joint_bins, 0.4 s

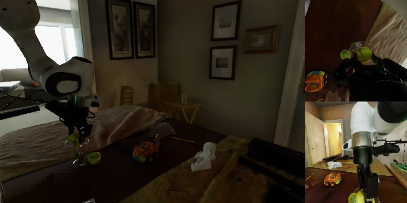R joints 18 14 14 -137 26 152 -12, 418 298 118, -9 25 -96, -35 90 27, 59. Camera 202 -444 480, 64 72 -27, 75 -66 1

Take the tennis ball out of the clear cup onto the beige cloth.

127 111 127 130 123 110 135 100
